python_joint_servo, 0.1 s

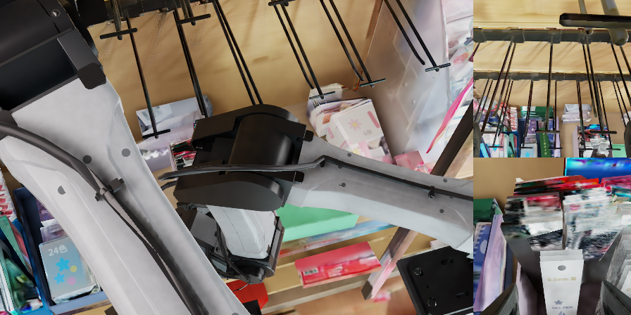R joints 60 175 70 54 47 43, 304 89 257, 84 0 -54, -1 -100 -1, 58. L joints 19 53 66 -47 15 10, 278 242 825, 84 2 -54, 2 -100 1, 98. Camera -146 162 1227, 46 -13 -88, -27 -96 0
right.servo_j([1.041, 3.050, 1.214, 0.938, 0.819, 0.756])
right.gripper.move(0.058)
left.servo_j([0.340, 0.916, 1.147, -0.826, 0.269, 0.173])
left.gripper.move(0.098)

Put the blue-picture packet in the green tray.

right.servo_j([1.050, 3.102, 1.234, 1.066, 0.913, 0.665])
right.gripper.move(0.054)
